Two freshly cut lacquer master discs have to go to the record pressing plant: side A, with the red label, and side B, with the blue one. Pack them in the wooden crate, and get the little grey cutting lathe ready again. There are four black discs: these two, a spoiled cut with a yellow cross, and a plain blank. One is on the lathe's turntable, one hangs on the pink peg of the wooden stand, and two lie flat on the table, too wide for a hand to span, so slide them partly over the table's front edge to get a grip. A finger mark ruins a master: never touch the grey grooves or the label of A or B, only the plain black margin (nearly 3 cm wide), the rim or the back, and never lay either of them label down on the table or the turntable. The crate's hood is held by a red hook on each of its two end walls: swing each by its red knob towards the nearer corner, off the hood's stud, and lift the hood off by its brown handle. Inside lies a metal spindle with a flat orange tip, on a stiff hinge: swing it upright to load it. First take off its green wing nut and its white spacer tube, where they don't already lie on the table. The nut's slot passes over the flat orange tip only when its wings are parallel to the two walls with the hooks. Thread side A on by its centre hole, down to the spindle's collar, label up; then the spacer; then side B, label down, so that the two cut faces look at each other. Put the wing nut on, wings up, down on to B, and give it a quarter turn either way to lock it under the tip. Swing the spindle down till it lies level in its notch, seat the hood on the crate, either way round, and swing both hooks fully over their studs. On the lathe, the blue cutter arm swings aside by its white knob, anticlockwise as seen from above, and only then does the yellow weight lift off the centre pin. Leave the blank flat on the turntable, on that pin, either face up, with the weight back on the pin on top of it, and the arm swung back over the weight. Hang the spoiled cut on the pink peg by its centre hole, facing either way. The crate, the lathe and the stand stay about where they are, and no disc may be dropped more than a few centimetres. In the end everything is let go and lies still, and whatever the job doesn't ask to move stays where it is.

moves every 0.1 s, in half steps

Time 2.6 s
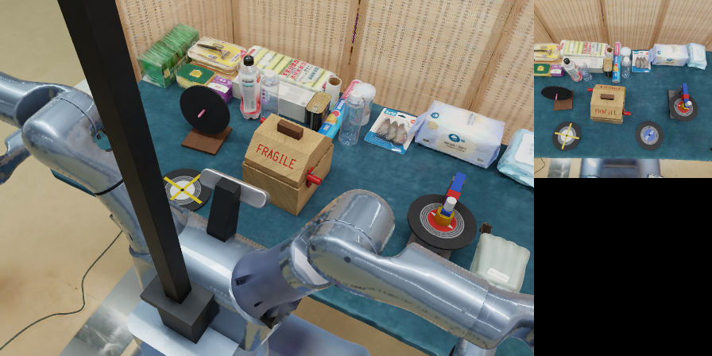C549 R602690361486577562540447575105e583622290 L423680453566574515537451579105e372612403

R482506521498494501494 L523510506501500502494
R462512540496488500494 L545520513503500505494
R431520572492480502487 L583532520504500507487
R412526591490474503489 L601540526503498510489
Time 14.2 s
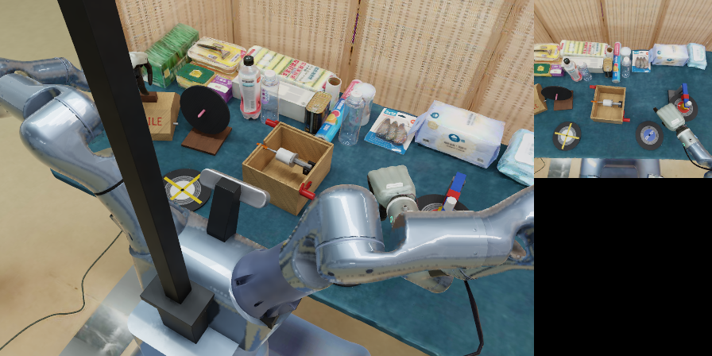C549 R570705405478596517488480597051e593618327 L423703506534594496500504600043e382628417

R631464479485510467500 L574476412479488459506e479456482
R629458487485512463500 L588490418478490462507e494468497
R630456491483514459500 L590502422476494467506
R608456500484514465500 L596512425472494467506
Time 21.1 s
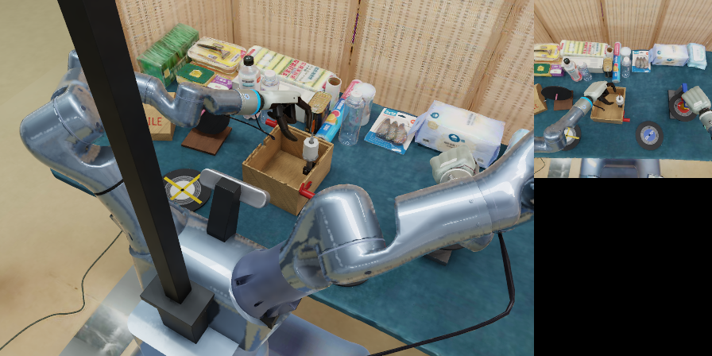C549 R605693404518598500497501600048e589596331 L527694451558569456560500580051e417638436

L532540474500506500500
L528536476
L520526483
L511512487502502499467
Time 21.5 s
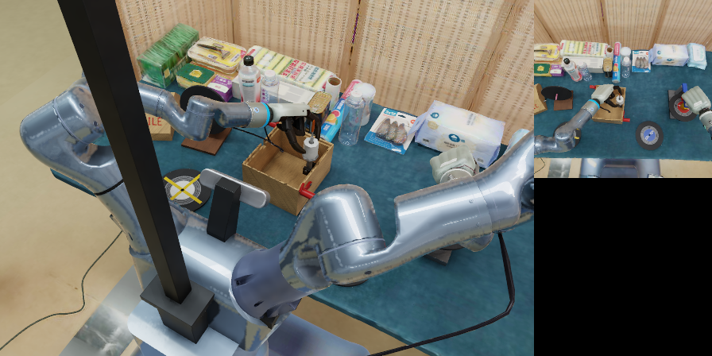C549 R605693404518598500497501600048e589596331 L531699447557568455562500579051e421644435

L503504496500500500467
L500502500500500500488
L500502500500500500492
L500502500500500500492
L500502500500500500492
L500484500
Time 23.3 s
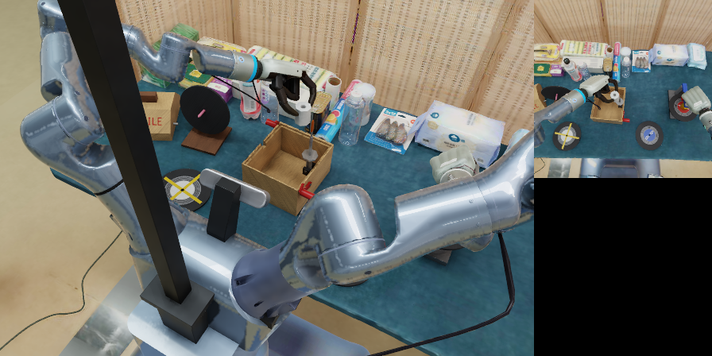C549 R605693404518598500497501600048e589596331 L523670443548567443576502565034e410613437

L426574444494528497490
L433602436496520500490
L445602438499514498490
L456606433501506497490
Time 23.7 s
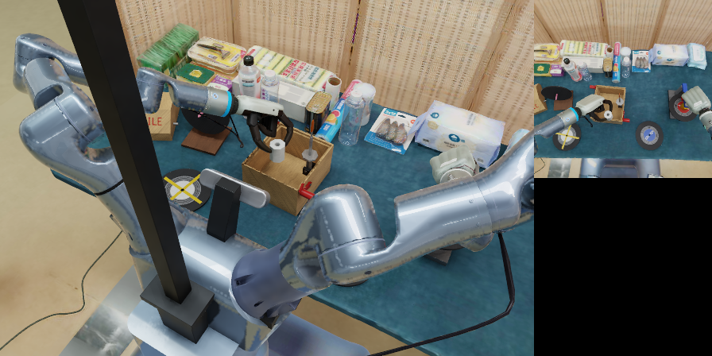C549 R605693404518598500497501600048e589596331 L510690432540566437583502555034e396629429

L462608432502502499490
L474608428503498501490e472614420
L481608429504496500490
L493606425509494500490
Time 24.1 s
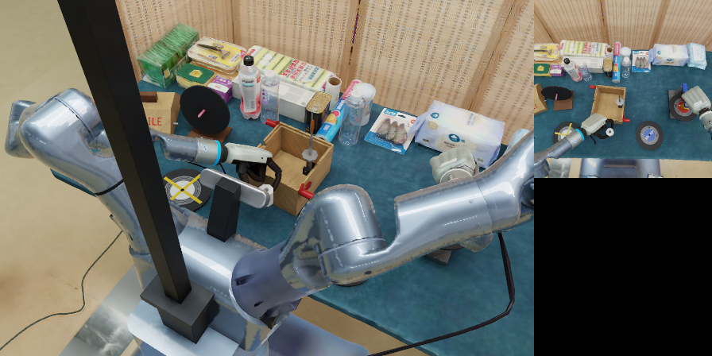C549 R605693404518598500497501600048e589596331 L504714417541569440583501556034e391653411

L502602422507490501490
L506586443504492500490
L505576470
L503552489
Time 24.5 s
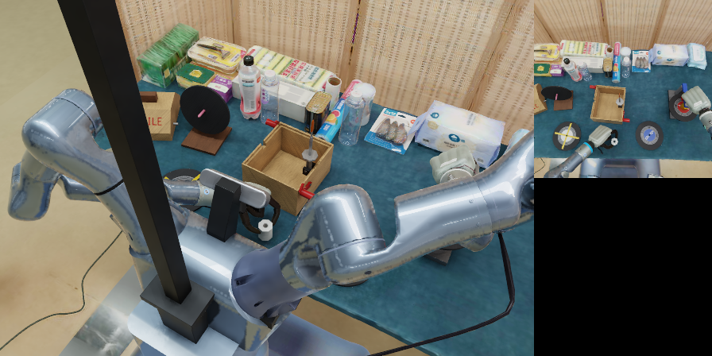C549 R605693404518598500497501600048e589596331 L504731408542571443580500560034e393668389

L505528497
L504510503501500497524
L501502502502500499524
L499500503500500500513
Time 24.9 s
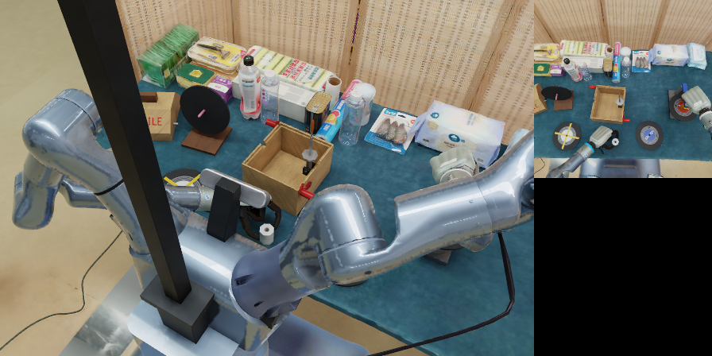C549 R605693404518598500497501600047e589596331 L504734407543570443580499559045e395670386

hold
hold
hold
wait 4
L493490508
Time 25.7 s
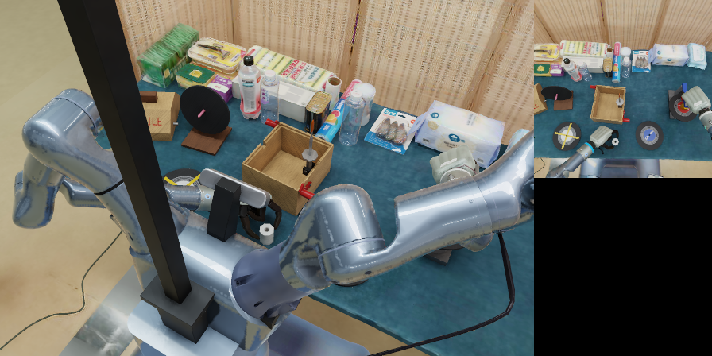C549 R605693404518598500497501600047e589596331 L505734407543570443580499559045e395670386

L486478516
L475462533
L467448544
L479470529502498504509
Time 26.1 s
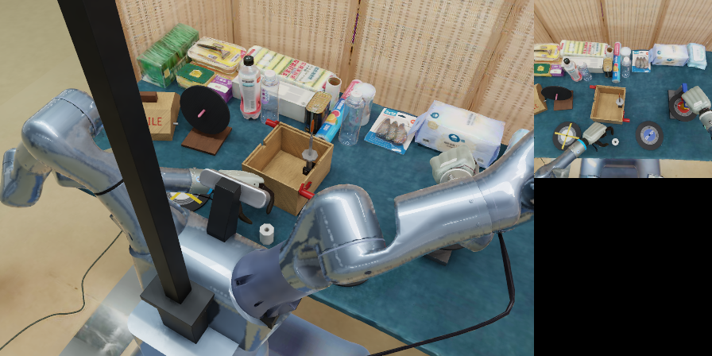C549 R605693404518598500497501600047e589596331 L500726414543570443580499560047e389663394

L495494507500500504509
L502502495499500503506
hold
L500502496
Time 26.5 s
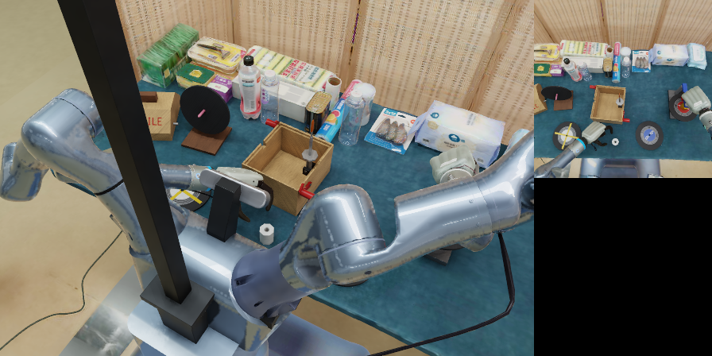C549 R605693404518598500497501600047e589596331 L499725414542571444580500560051e388662396

L500502496
L501502497
L501500497
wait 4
R503520501
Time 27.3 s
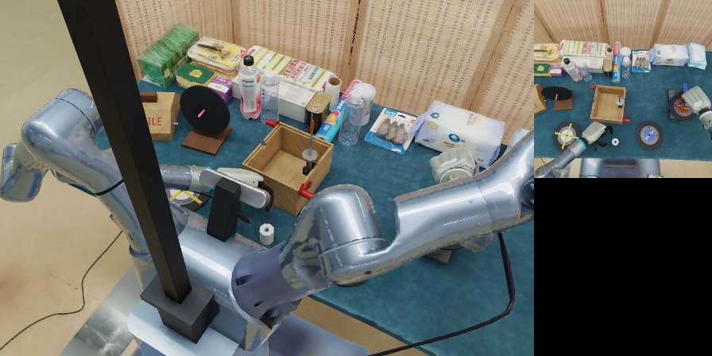C549 R605693404518598500497500600047e589597331 L499726414542571444580500560051e388662396

R506540499503500501500
R508550498
R508548498
R504526500500500500468
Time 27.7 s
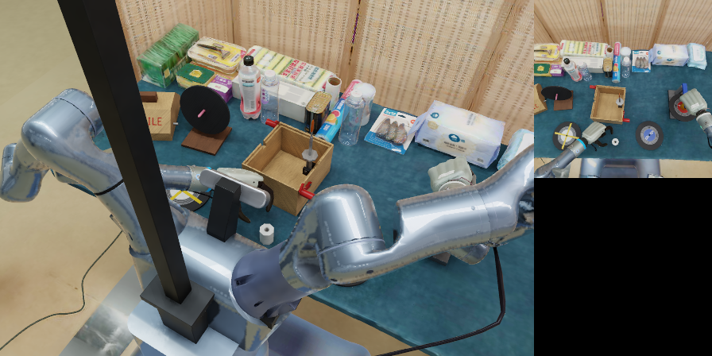C549 R606702404517599501496500600036e591605332 L499725414542571444580500560051e388662396

R502510499500500500468
R503500501500500500492
hold
R527502491
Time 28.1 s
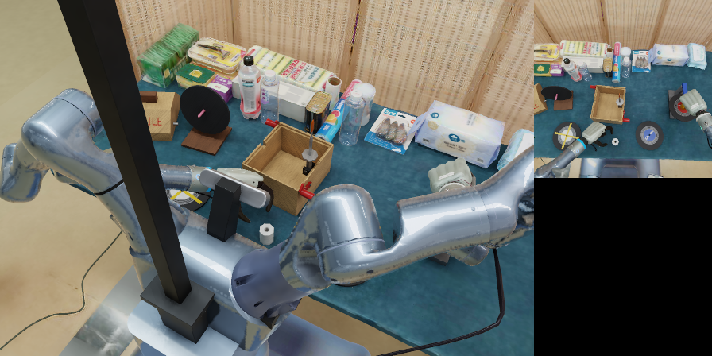C549 R607702403516599501496499600020e592606331 L499725414542571444580500560051e388662396

R549502481
R577500478
R582500484
R585502499
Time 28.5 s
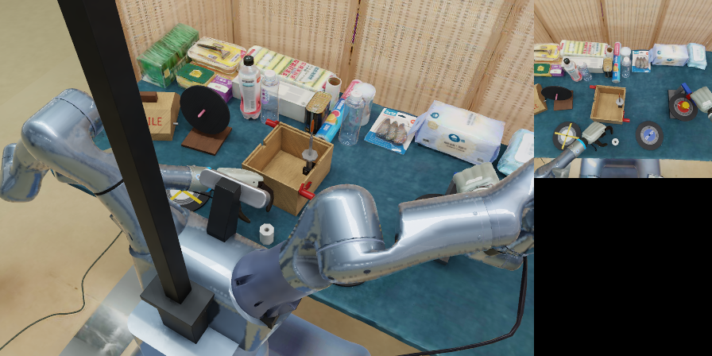C549 R621702401516599501497499600020e592606328 L499725414542571444580500560051e388662396

R584502510
R577502523
R569502529
R550502526
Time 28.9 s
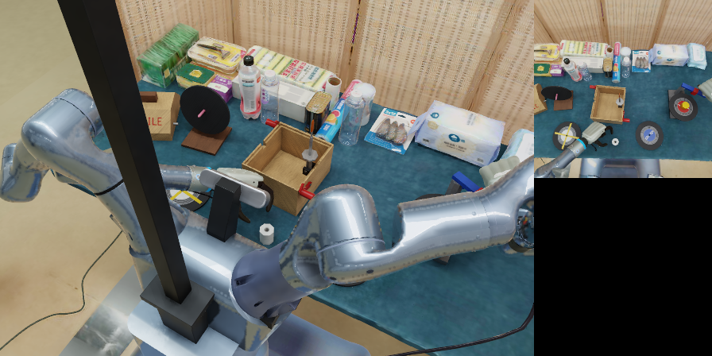C549 R635702406516599502497499600020e592609331 L499725414542571444580500560051e388662396

R535502520
R519502510498500496527
R509500500498500496527
R503500496500502500513
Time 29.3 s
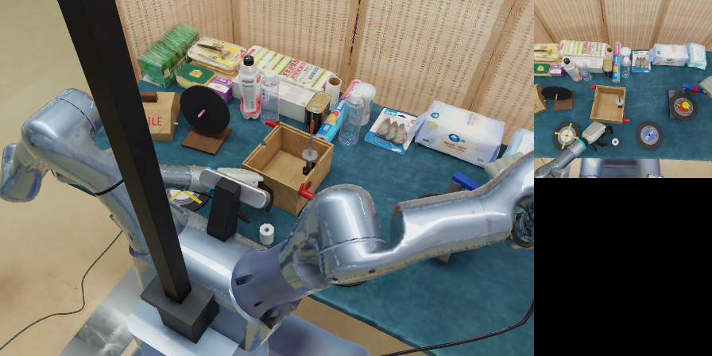C549 R639702408518598501497500600034e592611333 L499725414542571444580500560051e388662396

R500500500500500500505
hold
hold
hold
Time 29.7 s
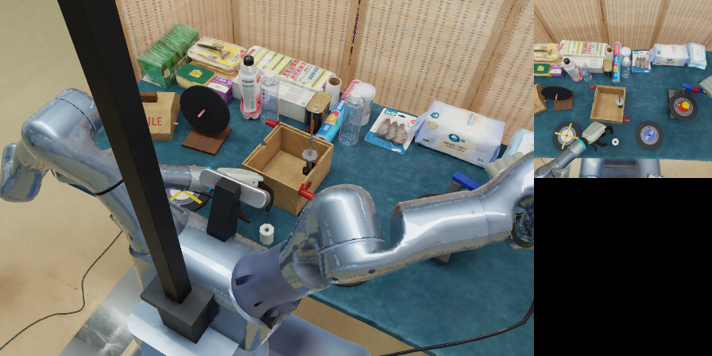C549 R639702408517598501497500600035e592610333 L499725414542571444580500560051e388662396

hold
R499490498
R497478499
R491454500
R488436502
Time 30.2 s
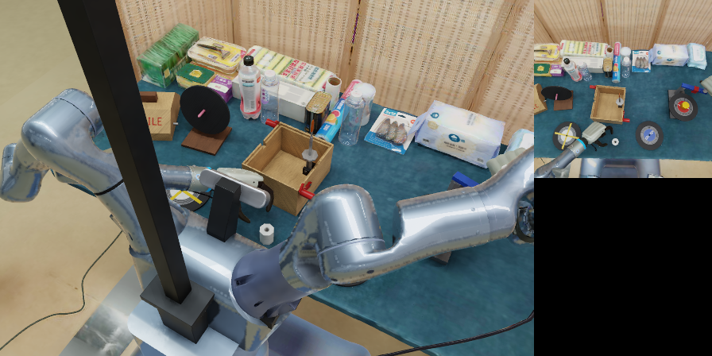C549 R638696407517598500497500600035e591606332 L499725414542571444580500560051e388662396

R448452500499490516517
R410480495495478534517
R400520489492472531512
R407544490493474526507
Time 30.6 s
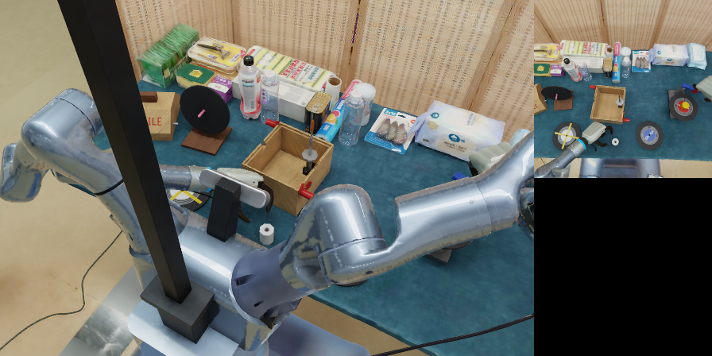C549 R621695406495600499484501599050e590599332 L499725414542571444580500560051e388662396

R414550491496480527505
R427540495498482522500
R461520498499490512500
R487506500
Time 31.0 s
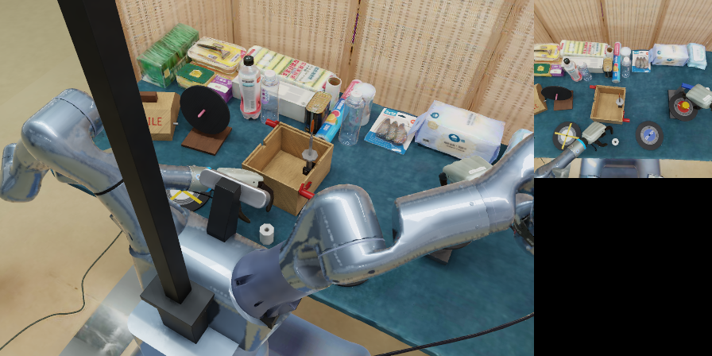C549 R609702404483598496475500597050e591604334 L499725414542571444580500560051e388662396

hold
hold
hold
R498512501
R496524500
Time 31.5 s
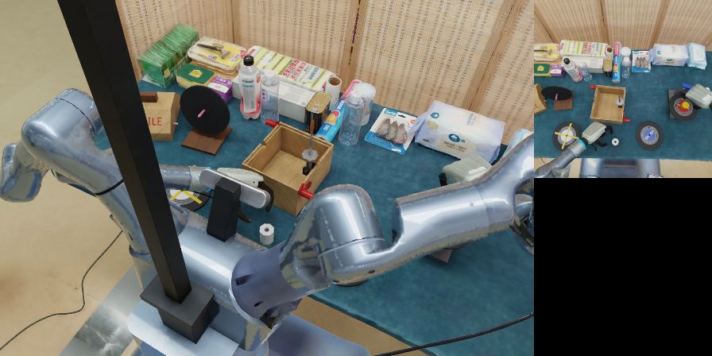C549 R609703405483598496475500597050e591605334 L499725414542571444580500560051e388662396

R492544497500504500500
R489554497
R488550495501504502500
R494536497
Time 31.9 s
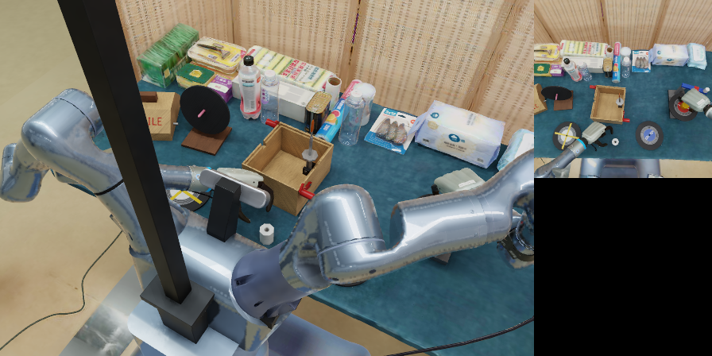C549 R607712404483599497476499597050e592612334 L499725414542571444580500560051e388662396

R497518499500502500470
R500506500500502500470
R500500500500502500488
R499502498500500500495
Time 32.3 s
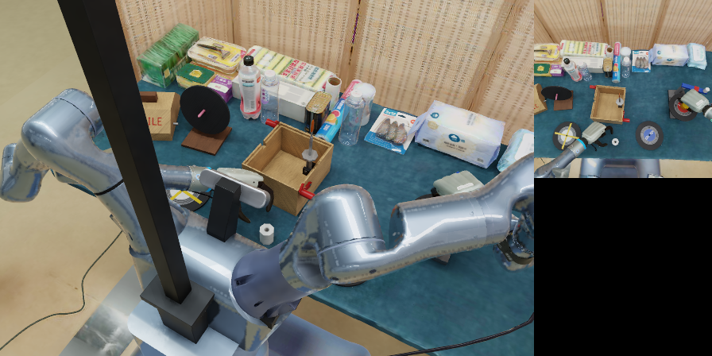C549 R607713404484599497477499597035e592613334 L499725414542571444580500560051e388662396

R499500498500500500495
R499500498500500500495
R499488498500500500505
R500476500
R501460502
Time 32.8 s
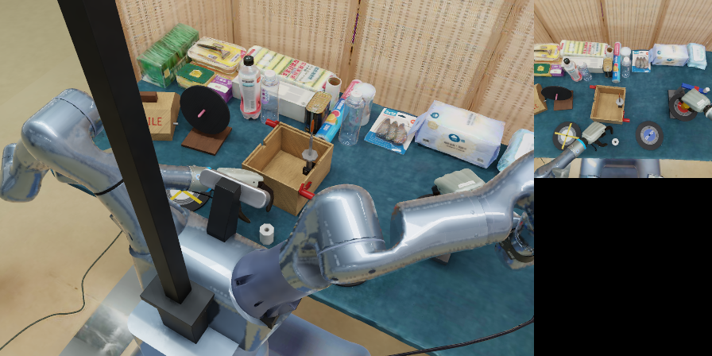C549 R607710404483599497477499597035e592609333 L499725414542571444580500560051e388662396

R501450502
R482424469
R461404434
R449452411
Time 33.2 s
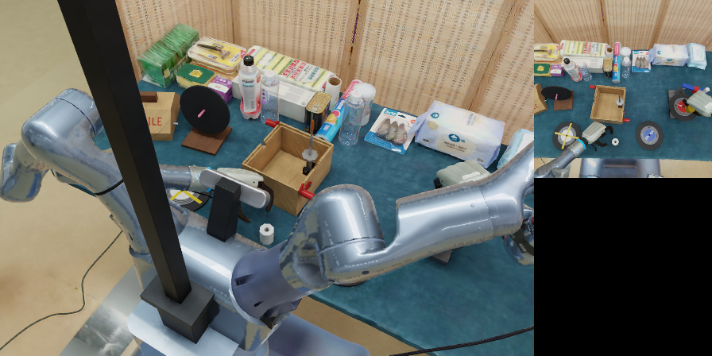C549 R602697395484599497476499597035e590597326 L499725414542571444580500560051e388662396

R446510404
R448574412
R457602434
R461624446
